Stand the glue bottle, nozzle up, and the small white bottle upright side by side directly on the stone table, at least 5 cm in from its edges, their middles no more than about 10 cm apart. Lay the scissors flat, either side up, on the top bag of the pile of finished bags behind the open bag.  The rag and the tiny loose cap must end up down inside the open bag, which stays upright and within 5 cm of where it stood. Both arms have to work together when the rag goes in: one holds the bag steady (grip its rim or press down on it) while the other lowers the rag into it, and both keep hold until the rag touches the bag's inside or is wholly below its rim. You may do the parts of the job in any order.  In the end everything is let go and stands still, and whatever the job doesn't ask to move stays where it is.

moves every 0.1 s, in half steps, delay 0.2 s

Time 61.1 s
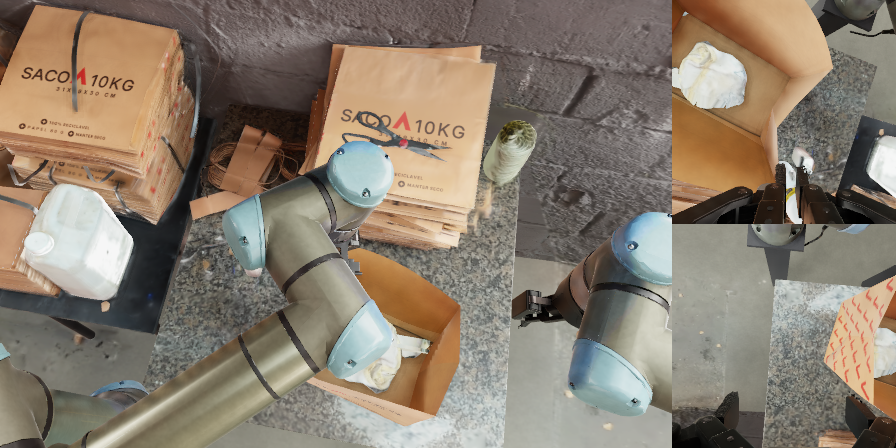C566 R583715303500600500401500511087 L498721329475597505403475492010

L642502434501498506490
L638512434501500506490
L634522433501500506490
L583570452
L535608473
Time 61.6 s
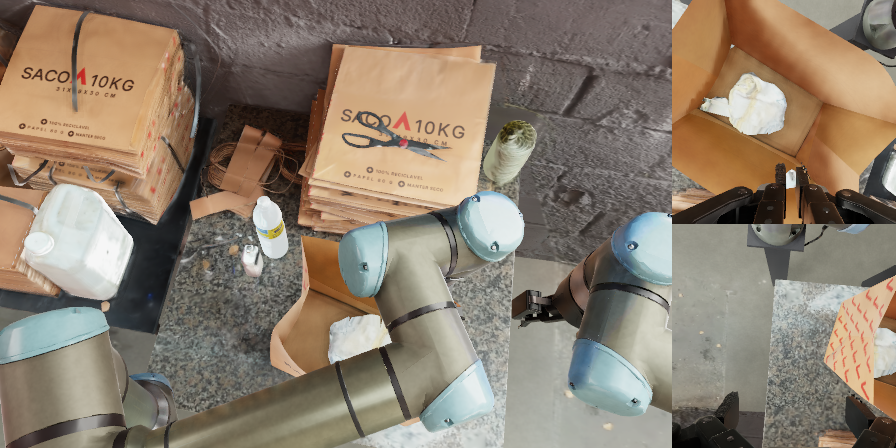C566 R583715303500600500401500511087 L529722314471595506405471491010

L482638496
L468634503
L457634508
L457634508
L457634510
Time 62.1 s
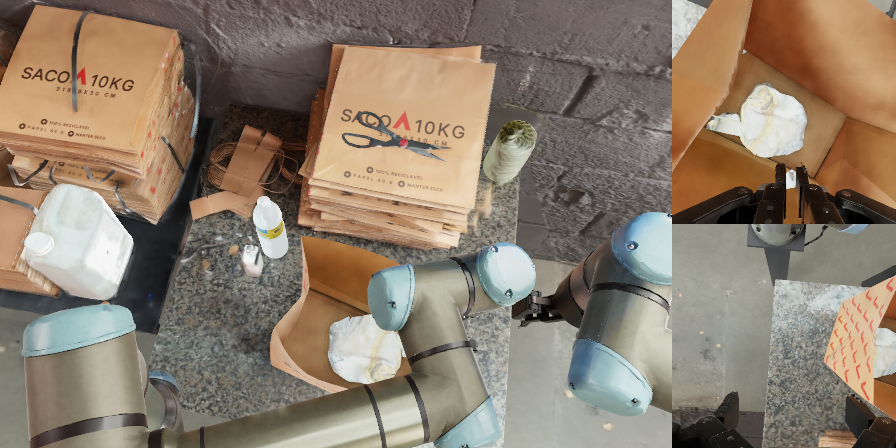C566 R583715303500600500401500511087 L529750311470595505405471491010

L455636509
L457634510
L457634508
L465610506
L471588505
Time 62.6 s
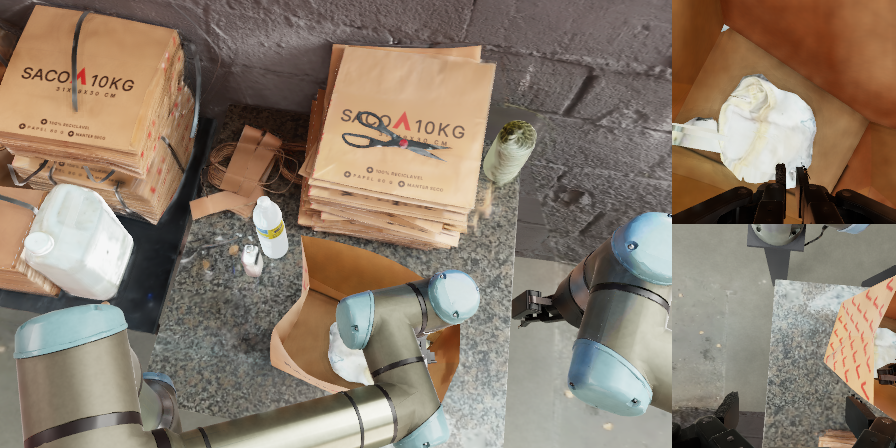C566 R583715303500600500401500511087 L519780313470595506405471491010

L485544505
L492520503
hold
hold
hold
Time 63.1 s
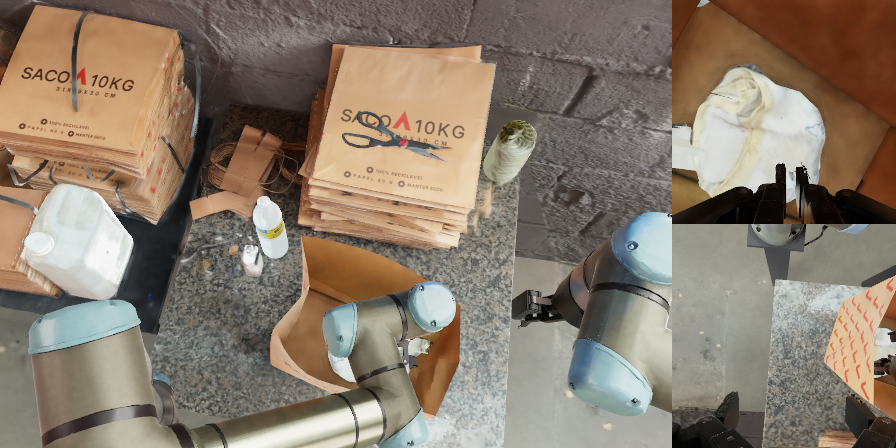C566 R583715303500600500401500511087 L516791314470595506405471491010

L500504500
L498506500
L498506500500502502490
L498506500
L498506500
L500506500
L498506500
L498506500
